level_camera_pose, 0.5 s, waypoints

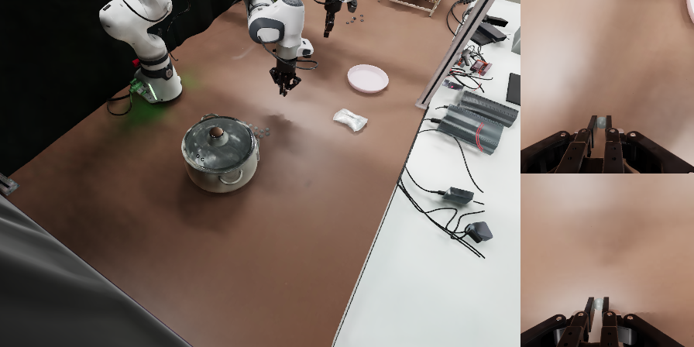R 99 775 900, -1 100 -1, 82 0 -57, 15. L 324 765 1302, -2 100 -3, -10 -3 -99, 15. Camera 855, 0 84 54, 100 0 0
R525694475499600499582500443015 L581691575498600497490497401015

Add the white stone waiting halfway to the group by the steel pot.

R502701449500600500583500445000 L566700547501600500463500407000
